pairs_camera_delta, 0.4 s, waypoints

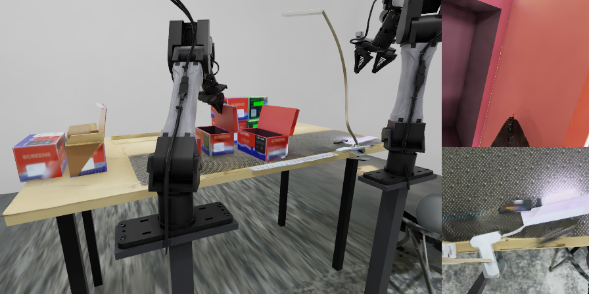R 548 -291 900, -16 75 64, 93 -11 36, 94. L -5 -140 930, 32 74 60, 68 -62 40, 0. Camera 254, 0 -97 -26

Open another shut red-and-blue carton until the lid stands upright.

R: position x=+0 y=+0 z=+0 | L: position x=+6 y=-13 z=+6 rotation rx=+2.5 ry=+0.3 rz=-1.2
